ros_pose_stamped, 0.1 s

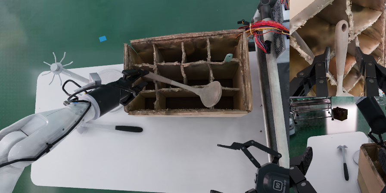R 352 -44 465, 15 98 -13, 99 -15 -2, 95. L 601 170 285, 50 -40 -77, 74 -26 62, 40. Camera 431 -19 983, 15 25 -96, 5 -97 -25
right_pose: {position: {x: 0.3524, y: -0.0437, z: 0.4651}, orientation: {x: -0.574, y: -0.484, z: -0.497, w: 0.435}}
right_gripper: {position: 0.0954}
left_pose: {position: {x: 0.6013, y: 0.1695, z: 0.2845}, orientation: {x: 0.786, y: 0.516, z: 0.108, w: 0.323}}
left_gripper: {position: 0.0398}

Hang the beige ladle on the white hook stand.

left_pose: {position: {x: 0.6060, y: 0.1633, z: 0.2724}, orientation: {x: 0.775, y: 0.515, z: 0.143, w: 0.337}}
left_gripper: {position: 0.0388}
